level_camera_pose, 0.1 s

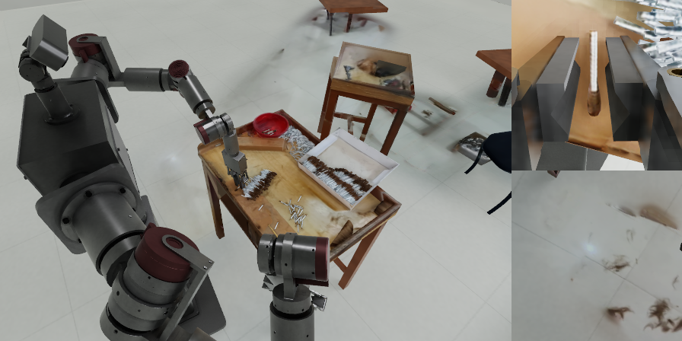R 110 767 263, 26 96 12, 89 -19 -41, 82. L -65 901 773, 8 99 10, 79 0 -62, 14. Camera 917, 0 73 69, 100 0 0
R528692316526596512589481459082 L484725443508599510579500438014

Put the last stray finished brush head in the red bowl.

L484725443508599510579500438000
